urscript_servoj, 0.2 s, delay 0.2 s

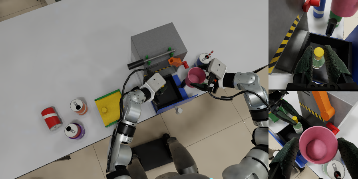R joints -24 -64 0 6 36 43 57, 348 -226 181, 57 58 -58, 71 -71 0, 66. L joints -66 10 -38 36 -17 40 -42, 372 -105 116, 27 -77 -57, -95 -32 -1, 16. Camera 175 81 869, 28 -10 -96, -33 -94 0
servoj([-0.4153, -1.1212, 0.0005, 0.0999, 0.6256, 0.7569, 1.0004]) # right
rq_move(27) # right
servoj([-1.1547, 0.1807, -0.6660, 0.6290, -0.2938, 0.7049, -0.7369]) # left
rq_move(200) # left

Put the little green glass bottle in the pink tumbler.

rq_move(168) # right
servoj([-1.2801, 0.2684, -0.6029, 0.4967, -0.3614, 0.8353, -0.8668]) # left
rq_move(255) # left
